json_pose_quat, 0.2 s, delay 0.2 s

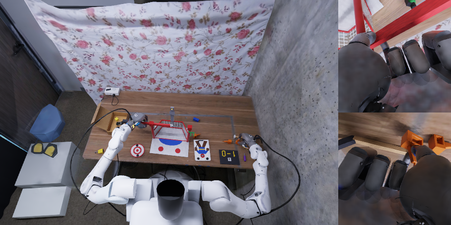R 483 -540 63, 15 22 -96, -87 49 -2, 5, tips -33 -154 230, -35 -168 231, -13 -139 139, 5 -144 129, 24 -149 124. L 527 187 236, 15 -26 -95, 99 8 13, 9, tips -50 158 220, -51 176 222, -25 148 130, -6 152 122, 13 163 111. Camera -184 -19 1426, 56 3 -82, 3 -100 -1
{"right": {"position": [0.483, -0.540, 0.063], "rotation": [0.120, -0.503, 0.854, 0.059], "gripper": 0.005, "thumb": [-0.033, -0.154, 0.230], "index": [-0.035, -0.168, 0.231], "middle": [-0.013, -0.139, 0.139], "ring": [0.005, -0.144, 0.129], "little": [0.024, -0.149, 0.124]}, "left": {"position": [0.527, 0.187, 0.236], "rotation": [0.145, 0.675, 0.722, -0.047], "gripper": 0.009, "thumb": [-0.050, 0.158, 0.220], "index": [-0.051, 0.176, 0.222], "middle": [-0.025, 0.148, 0.130], "ring": [-0.006, 0.152, 0.122], "little": [0.013, 0.163, 0.111]}}

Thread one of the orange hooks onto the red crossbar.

{"right": {"position": [0.502, -0.492, 0.158], "rotation": [0.101, -0.579, 0.809, 0.007], "gripper": 0.000}, "left": {"gripper": 0.000}}
